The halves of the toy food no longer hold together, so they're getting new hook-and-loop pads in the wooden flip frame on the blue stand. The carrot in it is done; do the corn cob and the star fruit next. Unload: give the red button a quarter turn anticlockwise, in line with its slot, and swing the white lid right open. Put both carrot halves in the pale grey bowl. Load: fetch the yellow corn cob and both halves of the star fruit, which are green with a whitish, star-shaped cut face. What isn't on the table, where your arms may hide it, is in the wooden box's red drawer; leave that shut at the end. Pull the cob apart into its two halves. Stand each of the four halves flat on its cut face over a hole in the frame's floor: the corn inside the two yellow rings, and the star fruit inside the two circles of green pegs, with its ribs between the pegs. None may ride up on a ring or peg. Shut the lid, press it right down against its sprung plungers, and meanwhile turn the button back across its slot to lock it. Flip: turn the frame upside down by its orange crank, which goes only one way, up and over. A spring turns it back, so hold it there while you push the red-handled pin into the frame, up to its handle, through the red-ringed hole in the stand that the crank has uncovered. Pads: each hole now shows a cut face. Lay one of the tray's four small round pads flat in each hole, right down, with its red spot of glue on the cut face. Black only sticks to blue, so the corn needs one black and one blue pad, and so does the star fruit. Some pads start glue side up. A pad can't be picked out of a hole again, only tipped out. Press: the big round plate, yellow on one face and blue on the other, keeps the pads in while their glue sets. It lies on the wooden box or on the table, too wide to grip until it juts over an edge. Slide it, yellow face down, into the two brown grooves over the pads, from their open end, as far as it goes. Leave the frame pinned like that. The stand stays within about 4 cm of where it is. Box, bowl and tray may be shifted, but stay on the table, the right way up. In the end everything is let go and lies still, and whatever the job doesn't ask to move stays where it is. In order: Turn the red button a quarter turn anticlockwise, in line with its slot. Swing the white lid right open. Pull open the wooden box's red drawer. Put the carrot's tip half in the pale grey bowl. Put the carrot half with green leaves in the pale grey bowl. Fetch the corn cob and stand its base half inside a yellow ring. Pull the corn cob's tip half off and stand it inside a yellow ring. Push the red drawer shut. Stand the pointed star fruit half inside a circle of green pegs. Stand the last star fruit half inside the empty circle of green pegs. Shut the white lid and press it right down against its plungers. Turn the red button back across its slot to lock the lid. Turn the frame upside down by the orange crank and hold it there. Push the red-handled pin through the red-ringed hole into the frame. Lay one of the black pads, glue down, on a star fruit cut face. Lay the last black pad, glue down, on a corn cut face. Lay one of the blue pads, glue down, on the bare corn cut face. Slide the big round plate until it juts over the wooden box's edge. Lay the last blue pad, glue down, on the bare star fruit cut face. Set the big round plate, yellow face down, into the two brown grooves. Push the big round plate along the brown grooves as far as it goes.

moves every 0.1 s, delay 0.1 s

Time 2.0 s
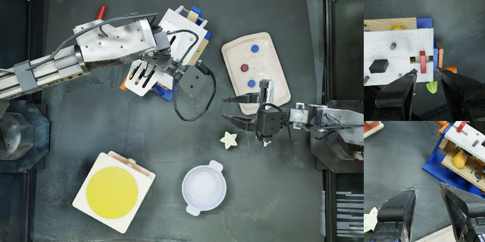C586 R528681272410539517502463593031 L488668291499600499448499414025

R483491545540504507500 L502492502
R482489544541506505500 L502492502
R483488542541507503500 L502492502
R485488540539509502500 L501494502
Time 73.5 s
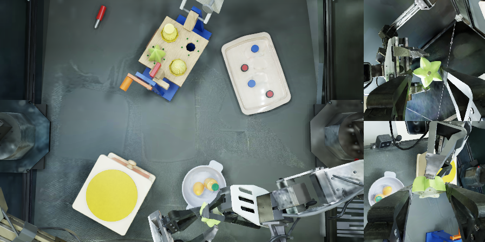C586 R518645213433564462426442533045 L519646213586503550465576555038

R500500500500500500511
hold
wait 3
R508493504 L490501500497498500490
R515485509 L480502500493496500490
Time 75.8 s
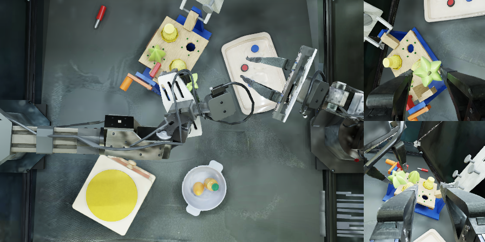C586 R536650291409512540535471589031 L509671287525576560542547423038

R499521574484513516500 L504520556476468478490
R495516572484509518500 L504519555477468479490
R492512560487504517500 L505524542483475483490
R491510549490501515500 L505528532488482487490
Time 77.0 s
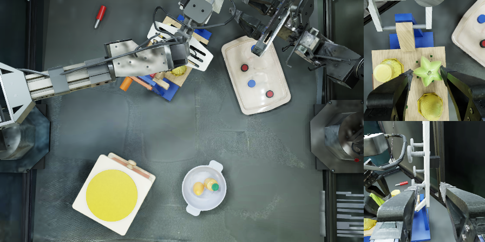C586 R534660328415500553553512584031 L510686312526587543586500448038

L501505500
L500502501
hold
hold
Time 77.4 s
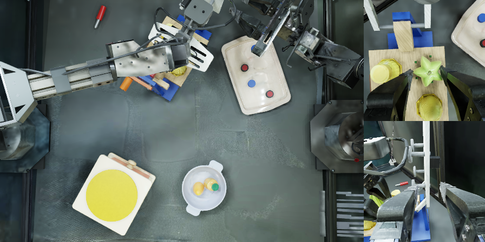C586 R533660328415500553553512584031 L510687312526587542586499448038

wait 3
L500503500
L500505501500500499490
L500506501
L500506501
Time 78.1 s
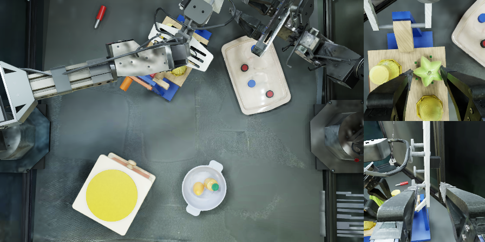C586 R533660328415500553553512584031 L510688312527587542586499448038

L500505501
L500505501
L500503500
L500502500
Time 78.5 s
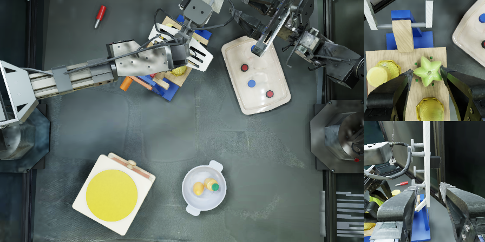C586 R533660328415500553553512584031 L510689313527587542586498448038

hold
L499502500
L499502500
L499502500
L499502501
L499502500
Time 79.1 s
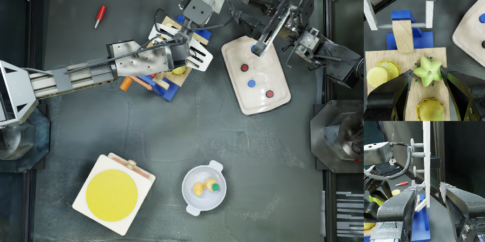C586 R533660328415500553553512584031 L510689313527586542586498448038

L499502500500500500514
L500502500500500500511
L500501499499500499509
L501498500
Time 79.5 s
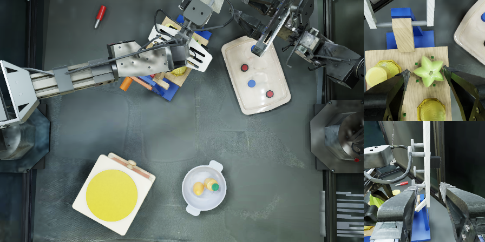C586 R533660328415500553553512584031 L510691313527587542586499448048

L501496501
L501496500
L500484498
L498473495
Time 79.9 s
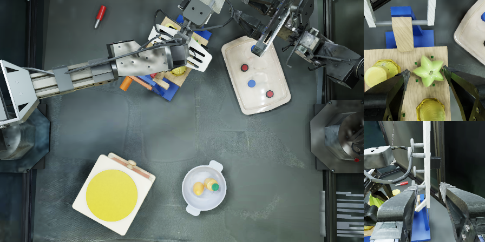C586 R533660328415500553553512584031 L510691313527587541586498449048

L497462493
L499456491
L502467492
L505479493
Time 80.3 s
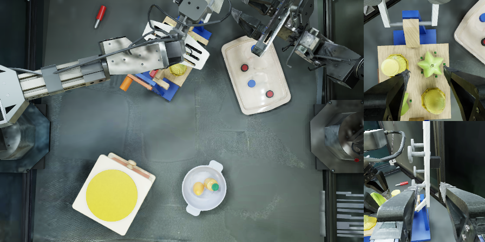C586 R533660328415500553553512584031 L507683312525588541587499450048

L506487494
L506488495
L506489496
L506489496
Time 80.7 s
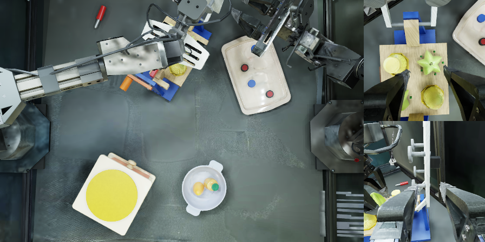C586 R533660328415500553553512584031 L507681311525587541587499450048

L504491497
L502494498
L501497499
hold
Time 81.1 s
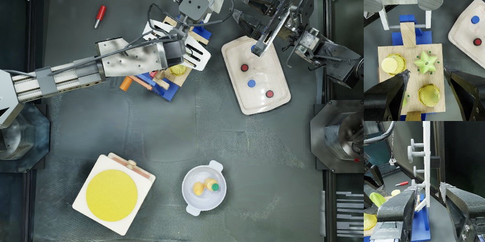C586 R533660328415500553553512584031 L508679310527587541586498449048

hold
hold
R492500505 L491492491496498504477
R484501509 L483483482492496507477
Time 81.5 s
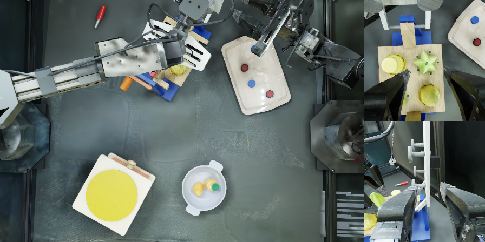C586 R533660328415500553553512584031 L508678310527587541586498449043

R481501512 L471473469486496510487
R480501510 L463466461481496512500
R482500509 L459463458478499514500
R483500509 L458463456477501514500
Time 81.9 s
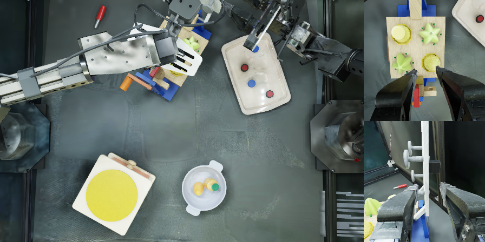C586 R529660332416500554554512584031 L498668299514596526588500452026

R488501505 L464469463479503512500
R492501502 L469475471482503510500
R495500500 L481487487489501506500
R496500500 L491496496495499503500
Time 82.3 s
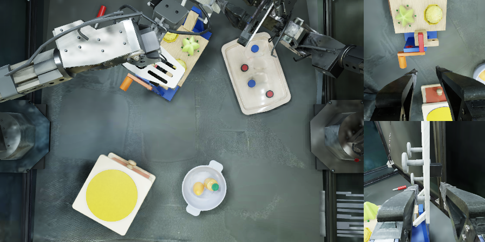C586 R526660333416500554554512584031 L486657286502600503585500447026

R496500500 L496501502
R496501500 L498503503
R497499499500499500470 L498502503
R498500499500500500470 L499503503
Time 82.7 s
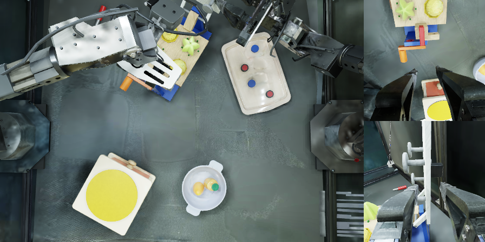C586 R525661333416500554553512584024 L485656285501600501585500447026

R500500500500500500484 L499503503
R500500501500500500495 L499503502
R500500501500500500495 L499502501
R500500501500500500495 L500503501
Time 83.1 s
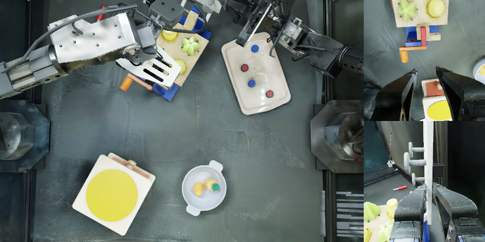C586 R525660333415500553553511584006 L485656285501600500585500448026

R496498494507500496495 L500502500
R492496488515500491495 L500502500
R489496481521500487495 L500503499
R488497477523500485495 L500502500
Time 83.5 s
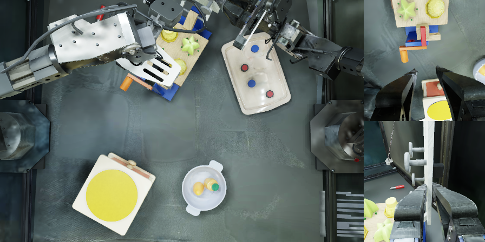C586 R523659331415499553553497585006 L484656285501600500585500448026

R488499476523501485495 L500502500
R489501476523501485495
R490504477523501486495
R490506477522501486495
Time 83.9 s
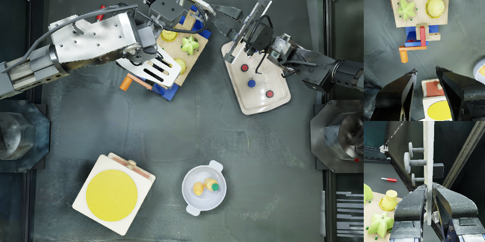C586 R517659323415499553549460578006 L485656285500600500585500448026

R490509479522501486495
R490510479523501486495
R490512480523500486495
R491514481523500486495
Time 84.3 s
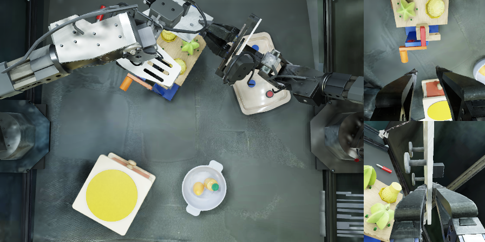C586 R513662315415499553538430560006 L485656285500600500585500448026

R492517483523500486495
R493518484524501486495
R493521485524501486495
R494522487523500486495
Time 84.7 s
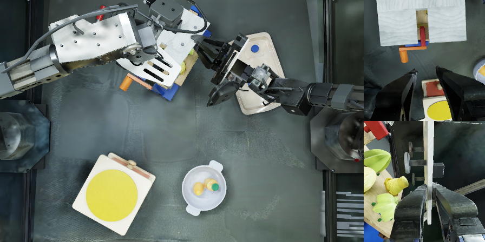C586 R509668309415499553522409534006 L485656285500600500585500448026

R496521490521500488495
R497520492519500489495
R498516494512500491495 L504510506
R499511497507500493495 L508520512
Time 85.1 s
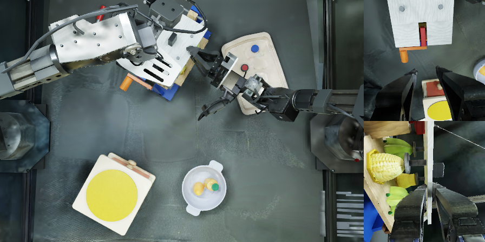C586 R507675305415499552506401508006 L485657286500600500585500448026

R499510498504500494495 L511526518
R499511498503500495495 L511528518
R500508499502500496495 L507517512
R501507499 L504507505
